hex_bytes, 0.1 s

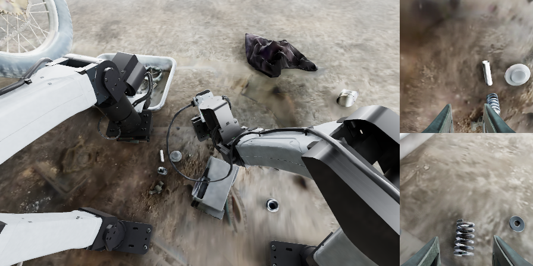R -22 514 319, -37 60 71, 89 0 46, 44. L -188 453 216, 0 100 0, 100 0 1, 28. Camera 562, -5 89 45, 100 5 0

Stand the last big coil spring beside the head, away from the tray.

8008008008008008008A2800800800800800800B61
